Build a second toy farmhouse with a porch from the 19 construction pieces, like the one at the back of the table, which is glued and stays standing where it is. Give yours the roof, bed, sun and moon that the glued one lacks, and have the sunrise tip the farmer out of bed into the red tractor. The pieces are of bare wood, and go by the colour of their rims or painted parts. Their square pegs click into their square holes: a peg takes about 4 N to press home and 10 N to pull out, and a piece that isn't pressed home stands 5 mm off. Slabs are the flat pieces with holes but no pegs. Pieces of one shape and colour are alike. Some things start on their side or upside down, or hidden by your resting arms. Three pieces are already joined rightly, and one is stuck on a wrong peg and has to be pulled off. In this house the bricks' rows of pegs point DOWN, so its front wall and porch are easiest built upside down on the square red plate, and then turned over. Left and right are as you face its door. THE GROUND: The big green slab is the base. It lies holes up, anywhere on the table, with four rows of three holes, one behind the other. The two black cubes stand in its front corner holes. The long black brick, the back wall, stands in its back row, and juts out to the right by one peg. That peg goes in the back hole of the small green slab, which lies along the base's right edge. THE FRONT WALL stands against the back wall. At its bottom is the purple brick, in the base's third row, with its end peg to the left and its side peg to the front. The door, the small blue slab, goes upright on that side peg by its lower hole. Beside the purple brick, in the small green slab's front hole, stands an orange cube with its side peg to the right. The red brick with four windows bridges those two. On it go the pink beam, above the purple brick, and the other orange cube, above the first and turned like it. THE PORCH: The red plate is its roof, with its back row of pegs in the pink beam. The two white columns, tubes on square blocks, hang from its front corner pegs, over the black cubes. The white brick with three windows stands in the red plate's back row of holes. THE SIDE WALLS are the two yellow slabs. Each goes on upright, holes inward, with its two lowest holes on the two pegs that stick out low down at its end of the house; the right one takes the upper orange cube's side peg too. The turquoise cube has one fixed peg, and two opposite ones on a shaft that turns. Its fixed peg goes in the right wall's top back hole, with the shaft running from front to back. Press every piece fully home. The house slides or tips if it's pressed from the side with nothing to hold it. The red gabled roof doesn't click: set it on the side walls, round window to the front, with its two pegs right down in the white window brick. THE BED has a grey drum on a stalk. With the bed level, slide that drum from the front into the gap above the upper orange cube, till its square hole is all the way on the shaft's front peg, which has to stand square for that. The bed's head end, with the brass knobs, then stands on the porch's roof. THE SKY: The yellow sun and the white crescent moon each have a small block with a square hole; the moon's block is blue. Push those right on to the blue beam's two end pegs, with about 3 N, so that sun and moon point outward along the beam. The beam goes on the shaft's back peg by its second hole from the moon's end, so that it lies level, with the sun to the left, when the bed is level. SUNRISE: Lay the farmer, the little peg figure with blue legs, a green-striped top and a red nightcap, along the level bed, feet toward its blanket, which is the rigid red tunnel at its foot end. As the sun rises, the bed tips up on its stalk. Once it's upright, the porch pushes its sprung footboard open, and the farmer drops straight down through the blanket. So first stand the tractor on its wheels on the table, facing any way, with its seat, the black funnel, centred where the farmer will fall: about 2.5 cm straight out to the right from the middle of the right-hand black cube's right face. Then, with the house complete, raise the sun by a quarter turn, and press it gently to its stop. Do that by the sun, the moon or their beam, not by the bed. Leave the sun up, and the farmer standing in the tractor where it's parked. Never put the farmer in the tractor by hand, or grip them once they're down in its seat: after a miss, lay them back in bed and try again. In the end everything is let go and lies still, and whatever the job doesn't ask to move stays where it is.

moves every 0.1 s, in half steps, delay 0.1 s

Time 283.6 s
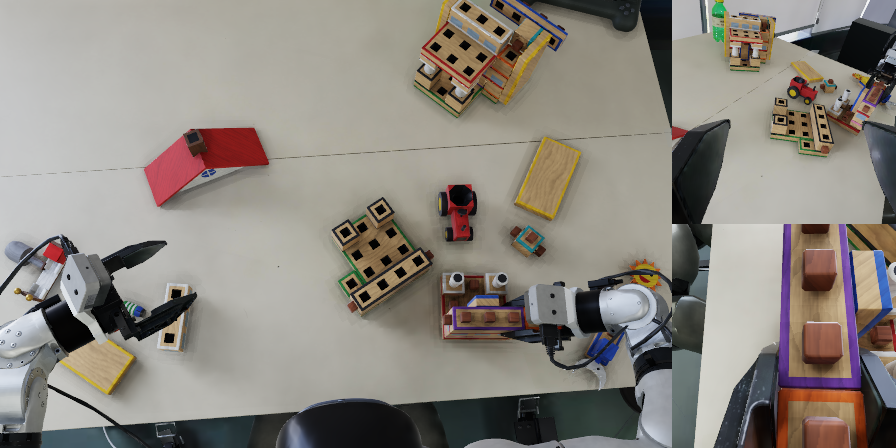C572 R560719286425566500500499600031e586667248 L457676295584516553555482418075e424665225

R507530484488502493490
R509532483488502493490
R512538475485502491490
R516540467481502491490
R514538469481502491490
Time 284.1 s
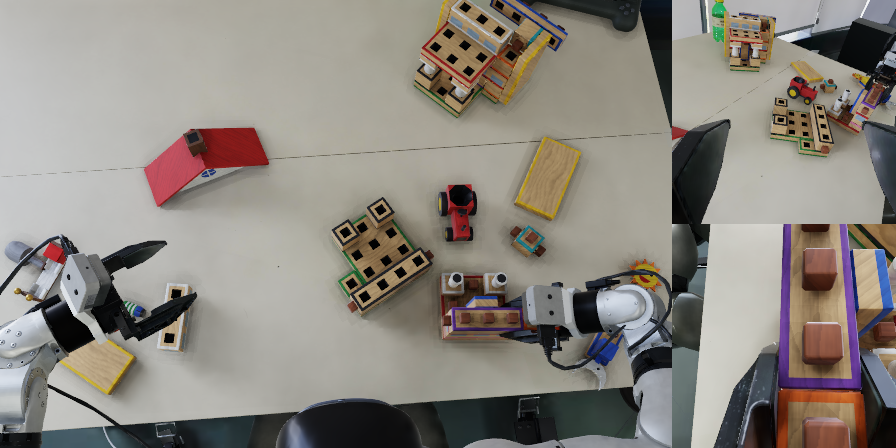C572 R560721286426567500499499600031e586668248 L457676295584516553555482418075e424665225

R514536471483502491490
R505516490492502497490
R497494508502502502490
R498496506
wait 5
R500476500
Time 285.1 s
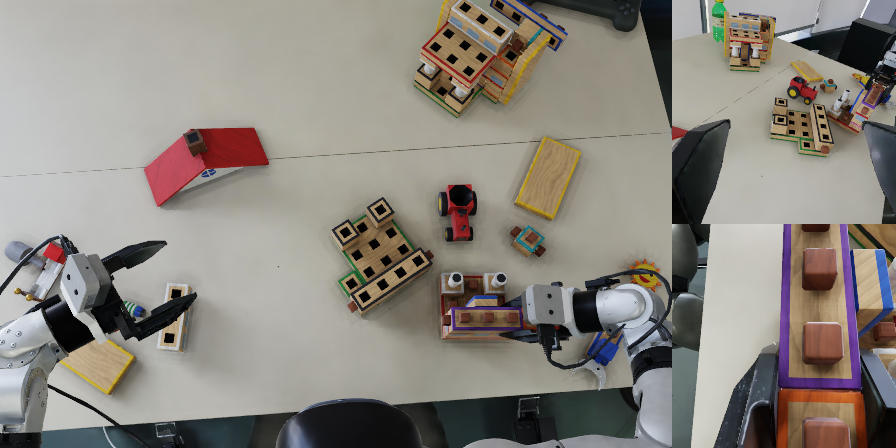C572 R560721286426567500499500600031e586667248 L457676295584516553555482418075e424665225

R498448498500500498490
R498452498
R494468506506496502490
R494488506504496504490
R498490506504496502490
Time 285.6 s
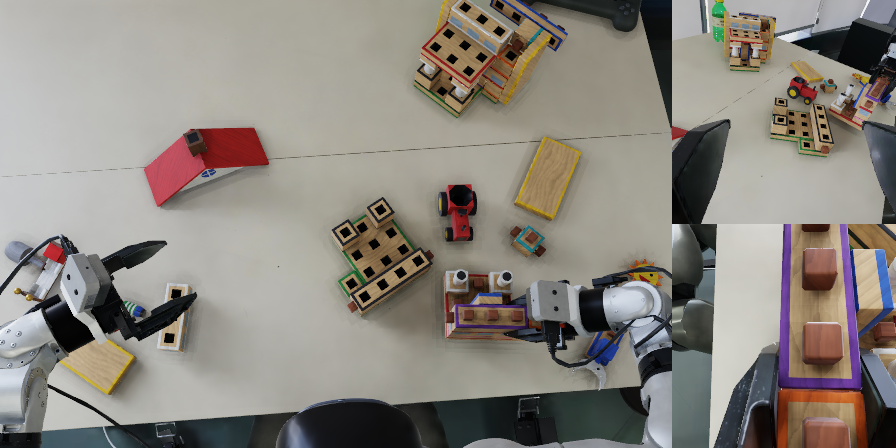C572 R560716286427568500502502600031e586663247 L457676295584516553555482418075e424665225

R498488506506498500490
R498488506506498500490
R498490504
R498494502
R500496502
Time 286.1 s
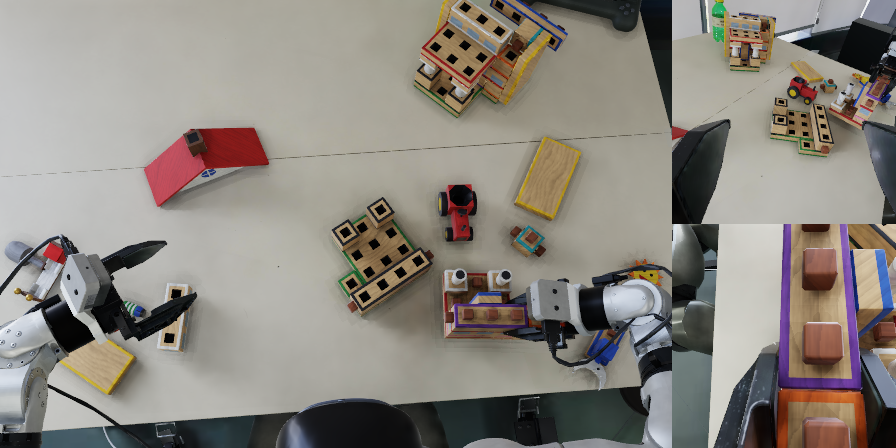C572 R560715286426568499501501600031e586663247 L457676295584516553555482418075e424665225

hold
hold
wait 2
R500470496492506503490 L494504500500492494500
R503442490483512507490 L490506499503484490500
R501426488479516510490 L488508499503482486500
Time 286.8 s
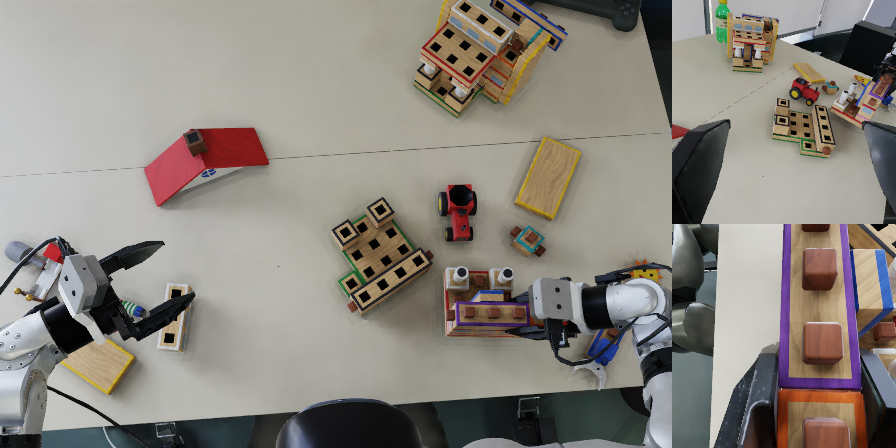C572 R560711286426567500502502600031e586661246 L456676295582514556558480421075e424666224

R483428491478516520490 L490508503505480484476
R468426498482516527490 L485510509505476480476
R468438502486514525490 L485512509503480480486
R461448507492510531490 L489512511502478478500
R453454511495508540490 L489512513502476472500
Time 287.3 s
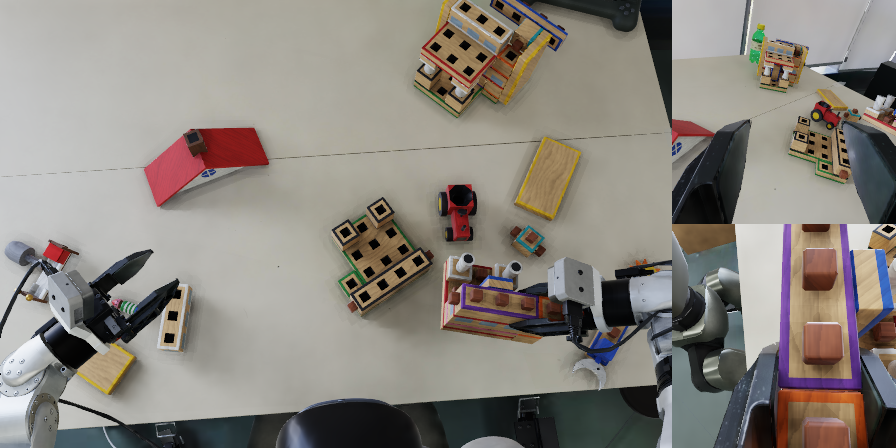C572 R556696285417556502512514598031e584653243 L451679297571503570568475431052e425673218

R449458516501508544490 L495514516501474466500
R451466516503506546490 L499516518499474464500
R457476517505508546490 L509518517497476462500e517562491
R463482515505508546490 L515518517495478460500e523568494
R469486514503512544490 L527520518493484459500
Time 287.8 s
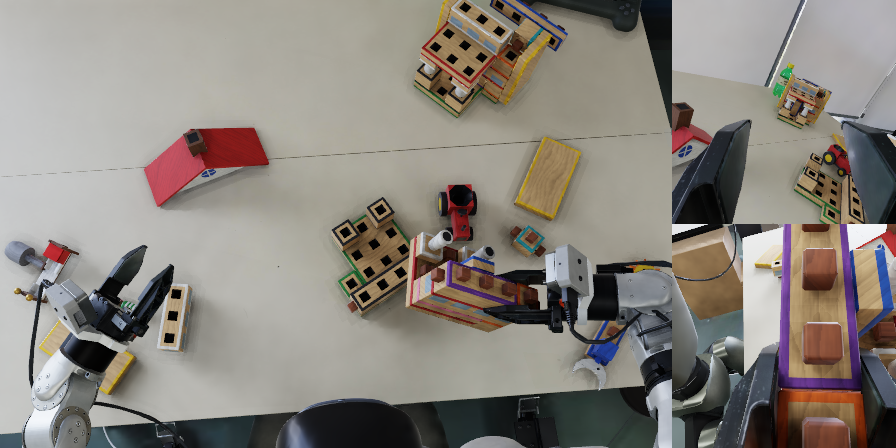C572 R546688289404527507512516598031e585656244 L449682301553486584573457447052e428683216

R473490512503514544490 L537522517489488461500
R475490512501516544490 L545516517489490457500
R475490512501516544490 L551510516489492455500
R477490510499518542490 L563506515487498455500
R479492509497520542490 L567504511487502457500
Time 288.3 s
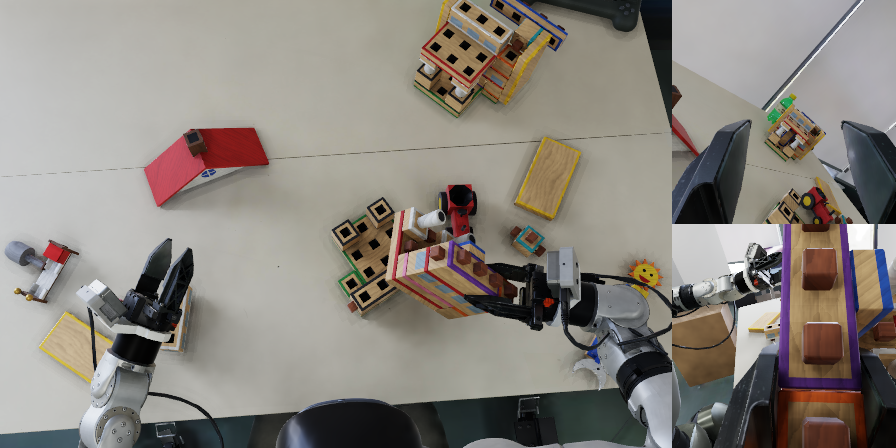C572 R541685292402495519518518597031e586662246 L455686305536478591561432459052e433696217

R479492509495522542490 L580498508485508457500e545558521
R479492509493522540490 L584494506485510457500e550558524
R477492508491522539490 L596488501483516459500
R475484510493520540490 L600484497483520463500
R471480512491518537490 L601476489485524463500
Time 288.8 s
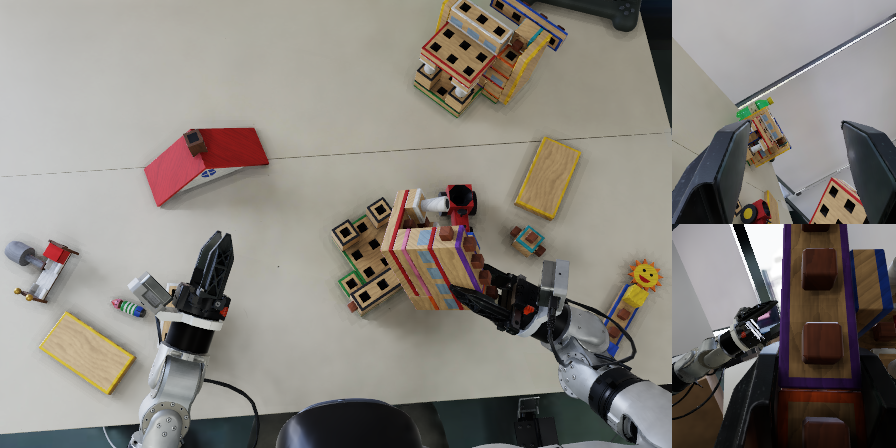C572 R537684295412470538529530591031e587670246 L469685309530478593534412468052e442707223

R473486510487518535490 L599472485485526465500
R478490504490512525490e499542486 L577476484490520475500
R476492502490510521490e497544484 L576478500493518481500e547526538
R470488504490508521490 L581480514497516488500e558526552
R466480501494506522490 L581480520499514492500
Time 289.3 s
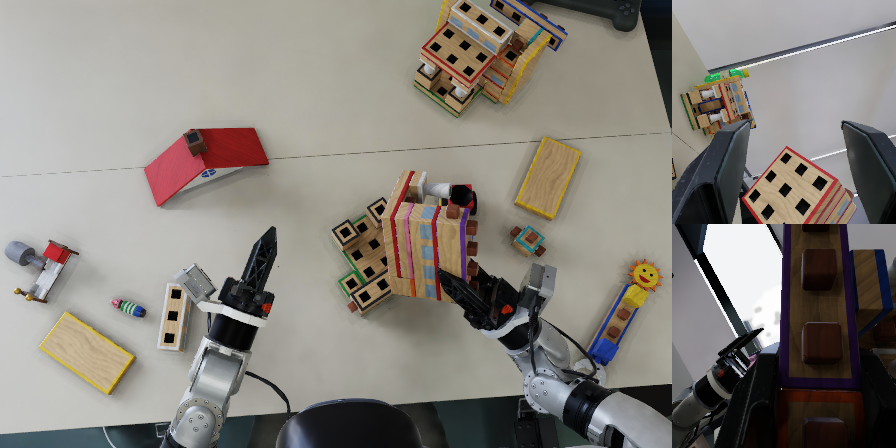C572 R533683300429457556535548581031e586680245 L486680310536478591508404473052e451713230

R460486505488508525490 L555498510496510500500
R453486511484510529490 L534500499498506502500
R441488516478508532490 L521498491
R437488517476508532490e459576515 L519492491504504500500
R432488523472506528490e448576520 L517490491504506498500
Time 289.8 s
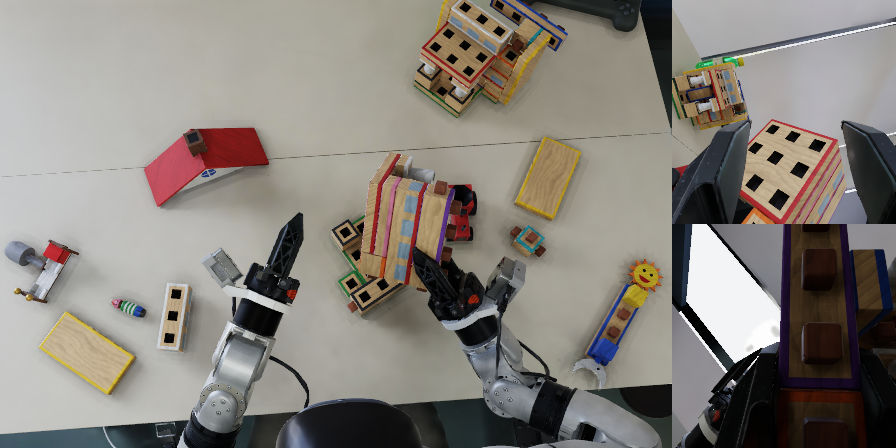C572 R526682305445454569532565569031e582690247 L491681312537481591508403476052e457715236

R428488525472504526490 L517490491504506498500
R426482531474504524490 L515490491504506500500
R430486529474504522490 L511492493
R449492514483500513490 L506492494e512504497
R457492511483500513490 L502496498e514504497
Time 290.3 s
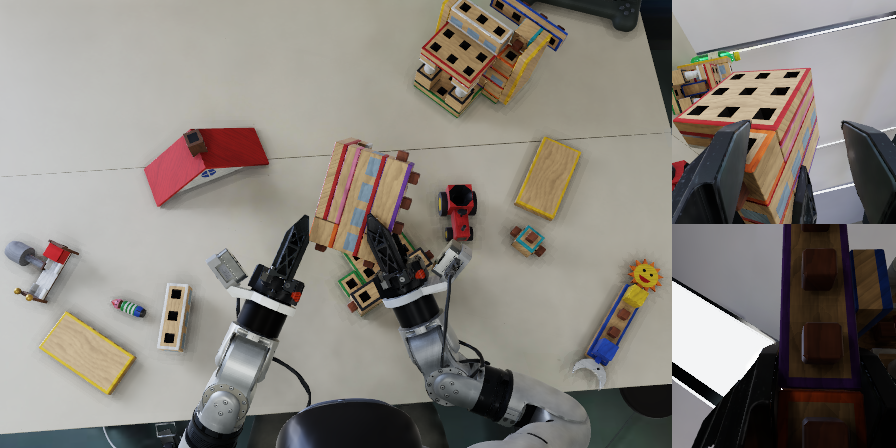C572 R513683314459465584523586547031e568703254 L492680312538480590508403475052e457715236

R455490513483498515490 L508498495
R453492513483498515490 L508500495
R455486509487494515490 L517504493500506502500
R458484505489494515490 L525504490500510502500
R456480501491492517490 L527504490500512502500
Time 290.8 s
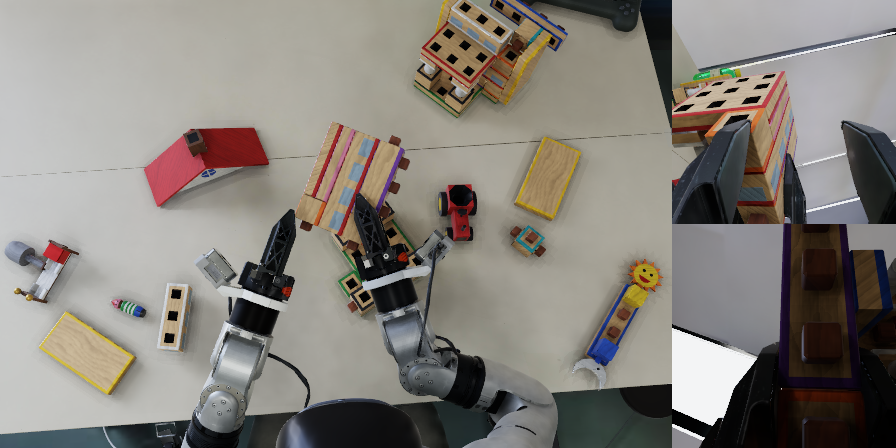C572 R509684321469478592515595528031e559706259 L490679312535479591509404475052e458715235

R460476495497490514490 L519502493500508500500
R473470492503490516490 L496502504
R481464491505490520490 L494502504
R489460491506492525490 L492504503
R493454491508492527490 L494504504
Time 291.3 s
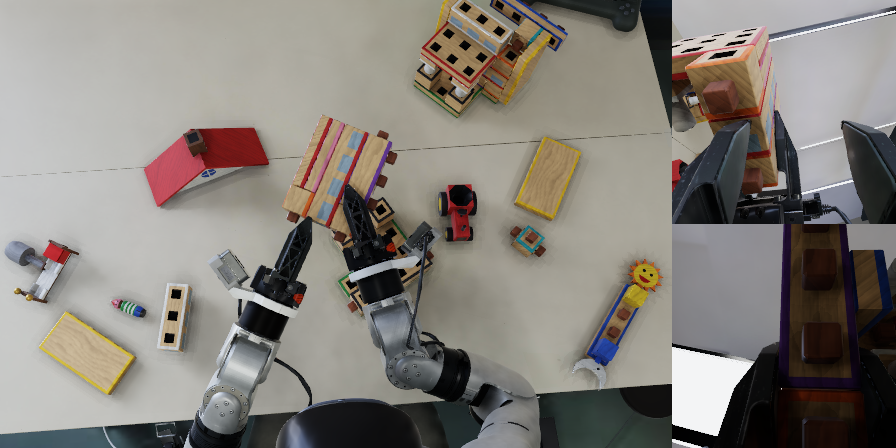C572 R506685323469483593505598520031e555707261 L494679311540479589508404473052e459715235

R491456487510494521490e481512491 L494502504
R489464485511494513490e483510491 L494502504
R487468483514494507490 L496502504e510502499
R487470485514494503490 L496502502e510502499
R489470485514496503490
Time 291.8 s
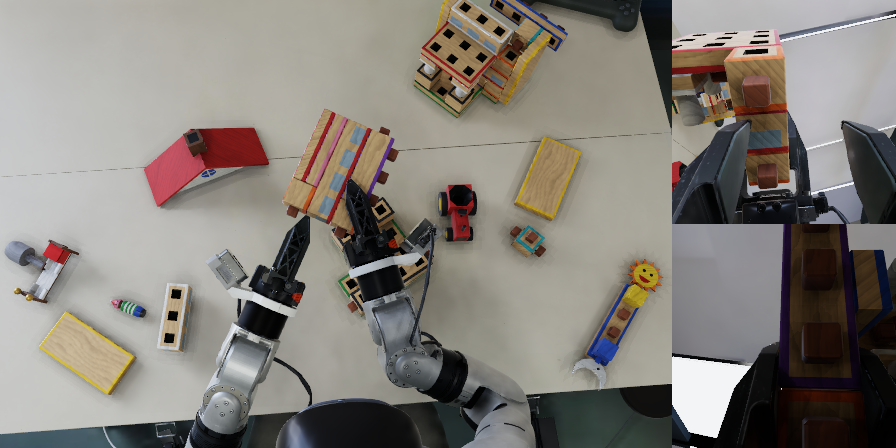C572 R506682324470480593496598519031e553709260 L493679311539478590506404474052e459716235

R487474485512496503490
R489476485510496503490
R491486489506496502490
R492494493
R496498498
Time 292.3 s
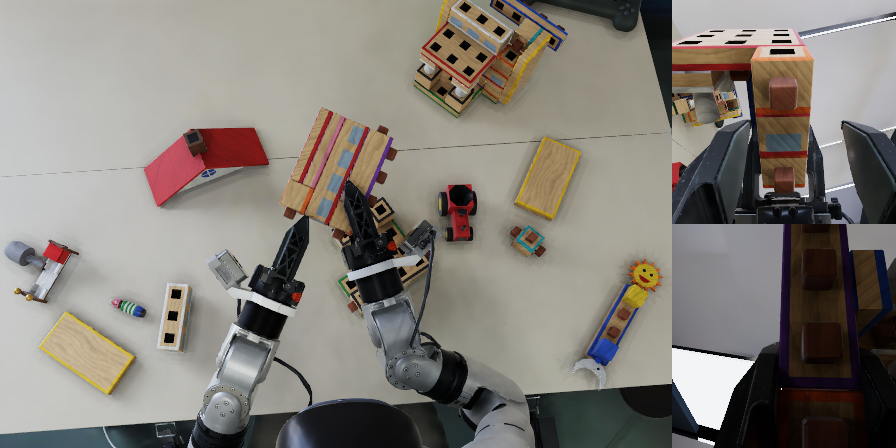C572 R505679322469476592494597524031e553709260 L493679311539479590507404474052e460716235

hold
hold
hold
hold
L509502517498500500500
L514504531496500500500
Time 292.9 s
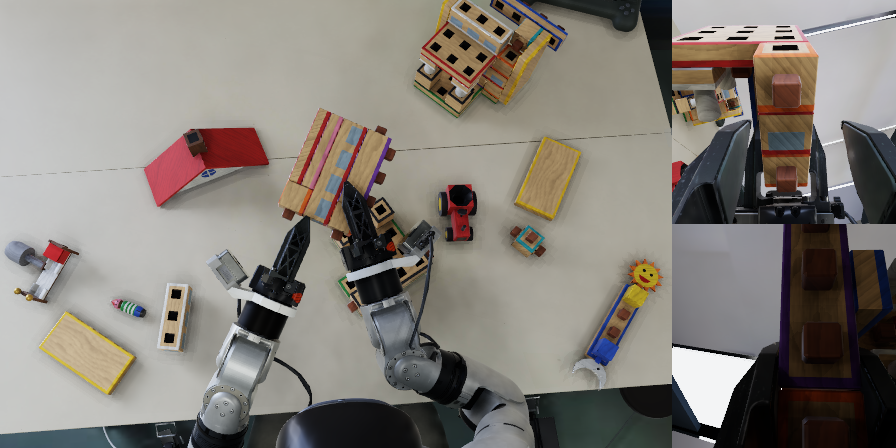C572 R505679322469475592494597524031e552709260 L493679311539479590508404474052e460716235

L514504529
L514504525
L514498523
L514494525
L510496521
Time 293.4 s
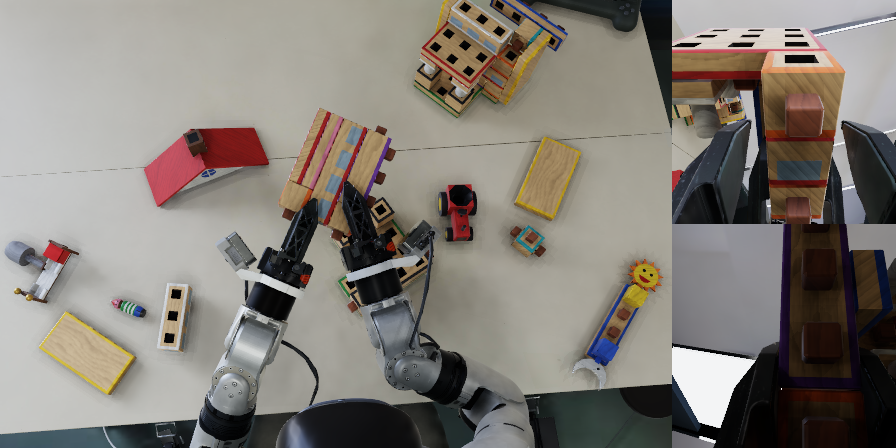C572 R505679322469475592494597524031e552709260 L496680318539481590508403476052e463715241

L511496517
L511494515e519498515
L509494511e519500511
L505494512
L507494515
